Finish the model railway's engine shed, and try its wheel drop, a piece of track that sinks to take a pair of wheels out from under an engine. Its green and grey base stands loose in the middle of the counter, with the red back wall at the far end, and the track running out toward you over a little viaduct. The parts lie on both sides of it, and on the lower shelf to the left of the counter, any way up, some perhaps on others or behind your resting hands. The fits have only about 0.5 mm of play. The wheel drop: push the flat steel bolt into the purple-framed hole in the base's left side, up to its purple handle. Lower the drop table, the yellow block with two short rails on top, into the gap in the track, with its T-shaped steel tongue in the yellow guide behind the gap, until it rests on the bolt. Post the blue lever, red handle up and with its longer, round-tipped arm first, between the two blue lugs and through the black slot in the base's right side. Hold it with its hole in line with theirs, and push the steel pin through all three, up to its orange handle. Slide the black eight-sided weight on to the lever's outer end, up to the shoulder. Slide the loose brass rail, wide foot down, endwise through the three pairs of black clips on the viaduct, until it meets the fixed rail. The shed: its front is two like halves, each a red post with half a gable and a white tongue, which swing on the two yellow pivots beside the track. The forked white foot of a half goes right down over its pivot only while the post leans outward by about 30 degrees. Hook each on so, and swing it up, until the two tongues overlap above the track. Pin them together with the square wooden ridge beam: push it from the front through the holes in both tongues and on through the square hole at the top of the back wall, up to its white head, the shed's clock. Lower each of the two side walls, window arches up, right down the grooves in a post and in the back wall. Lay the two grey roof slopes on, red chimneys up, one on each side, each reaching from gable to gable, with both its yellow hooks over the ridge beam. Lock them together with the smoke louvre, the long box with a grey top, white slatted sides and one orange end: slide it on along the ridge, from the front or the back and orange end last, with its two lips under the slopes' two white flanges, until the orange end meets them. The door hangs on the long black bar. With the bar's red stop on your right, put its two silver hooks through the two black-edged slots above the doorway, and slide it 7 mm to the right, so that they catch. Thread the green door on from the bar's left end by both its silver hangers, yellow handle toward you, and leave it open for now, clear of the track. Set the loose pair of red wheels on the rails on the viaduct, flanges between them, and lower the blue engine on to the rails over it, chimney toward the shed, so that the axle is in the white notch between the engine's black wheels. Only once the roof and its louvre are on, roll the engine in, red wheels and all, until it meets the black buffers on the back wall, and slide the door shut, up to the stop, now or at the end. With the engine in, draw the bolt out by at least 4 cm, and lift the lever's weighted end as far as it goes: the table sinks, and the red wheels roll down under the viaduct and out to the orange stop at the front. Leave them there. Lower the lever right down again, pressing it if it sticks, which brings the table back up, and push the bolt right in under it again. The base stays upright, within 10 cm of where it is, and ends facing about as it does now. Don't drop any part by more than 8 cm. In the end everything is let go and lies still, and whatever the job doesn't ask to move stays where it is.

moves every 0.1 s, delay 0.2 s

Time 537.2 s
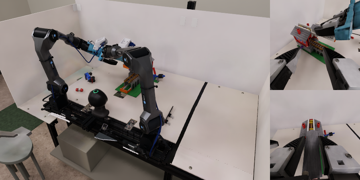C535 R499628516549549572583499445043 L472633522589545502502500400069

R498497507
R498498507
R497498507
R497497507
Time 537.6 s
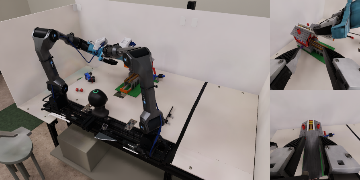C535 R500628517549549572583498445043 L472633522589545502502500400069

R497497507
R496498506
R496498505
R495498504
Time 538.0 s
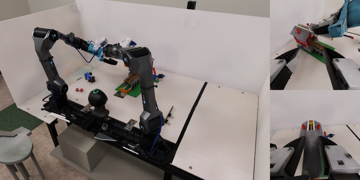C535 R501628518549549572583498445043 L472633522589545502502500400069

R495498503
R495498503
R495498503
R496498503
R497499502
hold
